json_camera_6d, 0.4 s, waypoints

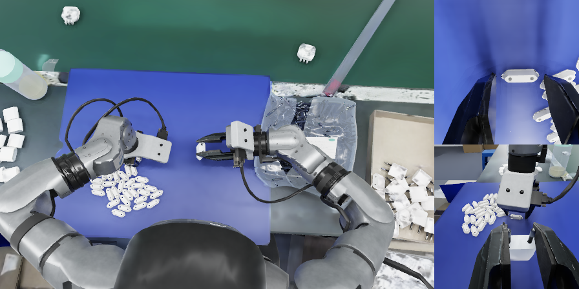R -31 7 622, -98 7 17, -3 -97 24, 21. L -189 24 725, 0 27 96, -18 95 -26, 40. Camera 725, 0 -22 -97
{"right": {"position": [-0.031, 0.007, 0.622], "rotation": [-0.178, -0.229, -0.957, -0.026, -0.971, 0.237], "gripper": 0.021}, "left": {"position": [-0.189, 0.024, 0.725], "rotation": [0.983, 0.177, -0.051, -0.185, 0.947, -0.265], "gripper": 0.040}}

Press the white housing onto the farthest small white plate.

{"right": {"position": [-0.031, 0.006, 0.622], "rotation": [-0.172, -0.235, -0.957, -0.027, -0.970, 0.243], "gripper": 0.010}, "left": {"position": [-0.191, 0.014, 0.712], "rotation": [0.983, 0.177, -0.045, -0.183, 0.955, -0.233], "gripper": 0.042}}
